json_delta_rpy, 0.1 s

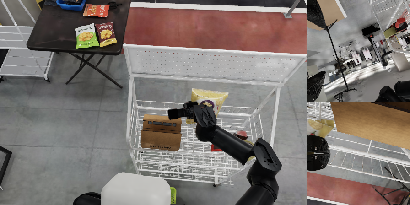R 608 -203 117, 49 9 -87, 85 18 50, 0. L 120 -89 129, -3 -99 -11, -38 -9 92, 94. Camera 60 -40 1218, 47 1 -88, 2 -100 0

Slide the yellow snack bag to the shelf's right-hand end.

{"right": {"position": {"x": -0.9, "y": -3.4, "z": -0.7}}}
